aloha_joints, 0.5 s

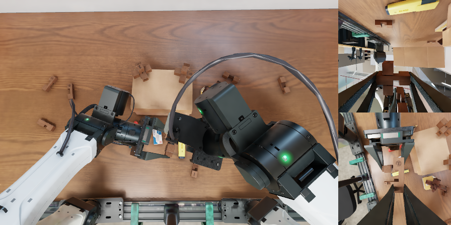R joints 39 76 74 -67 -15 -33, 197 -42 234, 12 41 -90, 96 -28 0, 18. L joints -23 86 46 -31 68 -110, 192 10 166, -22 -90 -37, 97 -24 0, 61. Camera 145 4 705, 25 1 -97, 0 -100 -1
[-0.407, 1.507, 0.795, -0.546, 1.195, -1.916, 0.67, 0.676, 1.321, 1.284, -1.173, -0.262, -0.579, 0.19]

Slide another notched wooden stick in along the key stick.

[-0.407, 1.507, 0.795, -0.546, 1.195, -1.916, 0.22, 0.742, 1.288, 1.253, -1.145, -0.249, -0.539, 0.00]
